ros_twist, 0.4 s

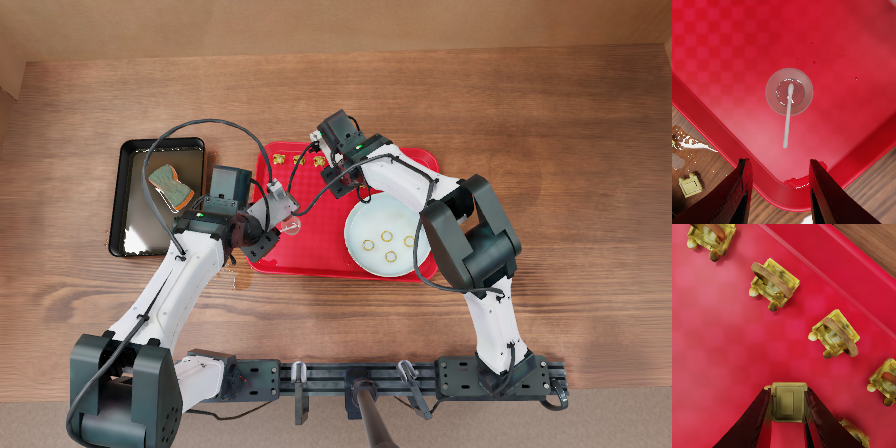R 413 24 30, 28 18 -94, 55 -83 0, 19. L 277 169 98, 29 -22 -93, -76 -65 -8, 35. Camera 15 30 928, 31 1 -95, -2 -100 -1

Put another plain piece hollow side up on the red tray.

right_twist: {linear: {x: -0.005, y: -0.003, z: -0.003}, angular: {x: -0.01, y: 0.01, z: 0.00}}
right_gripper: {position: 0.012}
left_twist: {linear: {x: 0.000, y: 0.000, z: 0.000}, angular: {x: 0.00, y: 0.00, z: 0.00}}
left_gripper: {position: 0.035}
